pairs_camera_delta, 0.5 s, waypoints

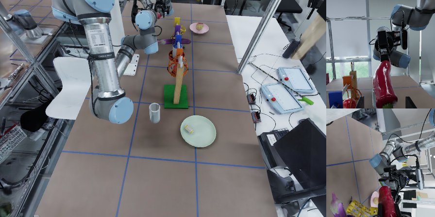R -51 -567 1041, 11 -52 84, 20 -82 -54, 23. L -32 -622 1136, -12 86 -49, -99 -9 8, 71. Camera 996, 2 -57 -82

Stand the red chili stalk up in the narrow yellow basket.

R: position x=+0 y=+0 z=+0 rotation rx=+0.0 ry=+0.0 rz=-0.1 grip=-23 | L: position x=-2 y=+12 z=-7 grip=-55
